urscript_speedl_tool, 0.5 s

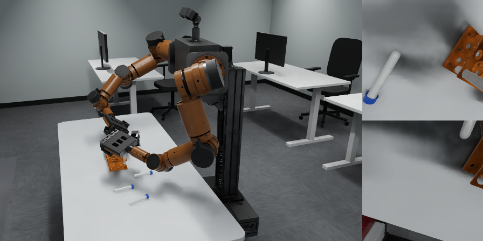R -390 830 1813, -33 93 -14, 5 17 98, 51, tips -93 -73 150, -114 -134 144, -80 -143 149, -37 -90 43, -19 -109 35. L -317 769 1654, 8 82 56, -100 7 5, 20, tips -95 80 143, -92 109 145, -58 111 138, -37 91 43, -18 109 35. Base. Head 0 60. Camera 886, 0 34 94, 100 0 0

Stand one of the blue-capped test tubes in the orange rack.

speedl(in_tool([0.000, 0.000, 0.000, 0.00, 0.00, 0.00]), a=5) # right
rq_move(171) # right
set_thumb([0.000, 0.000, 0.000]) # right
set_index([0.000, 0.000, 0.000]) # right
set_middle([0.000, 0.000, 0.000]) # right
set_ring([0.000, 0.000, 0.000]) # right
set_little([0.000, 0.000, 0.000]) # right
speedl(in_tool([0.026, 0.004, 0.041, 0.00, 0.00, 0.00]), a=5) # left
rq_move(224) # left
set_thumb([0.000, 0.000, 0.000]) # left
set_index([0.000, 0.000, 0.000]) # left
set_middle([0.000, 0.000, 0.000]) # left
set_ring([0.000, 0.000, 0.000]) # left
set_little([0.000, 0.000, 0.000]) # left
set_base([0.000, 0.000, 0.000])
set_head([0.00, 0.00])
